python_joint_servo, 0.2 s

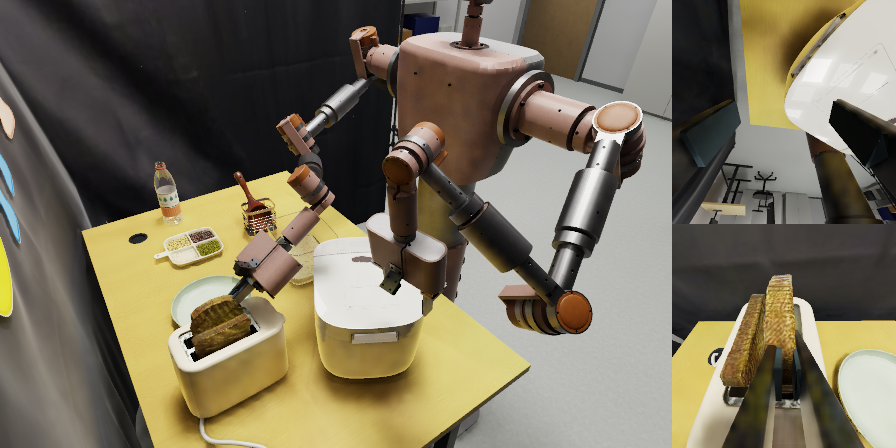R joints 163 -108 -155 -50 8 69 65, 682 64 206, 85 7 -53, 5 -100 -5, 6. L joints -143 -71 133 -106 -73 130 -80, 421 308 285, -21 -4 -98, 17 -99 0, 78. Camera 857 722 847, -46 -69 -56, -83 55 0
right.servo_j([2.840, -1.884, -2.700, -0.875, 0.141, 1.210, 1.131])
right.gripper.move(0.006)
left.servo_j([-2.496, -1.241, 2.314, -1.851, -1.276, 2.263, -1.396])
left.gripper.move(0.078)

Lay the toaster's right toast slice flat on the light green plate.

right.servo_j([2.845, -1.882, -2.605, -0.920, 0.115, 1.265, 1.070])
right.gripper.move(0.004)
left.servo_j([-2.494, -1.244, 2.317, -1.858, -1.271, 2.259, -1.402])
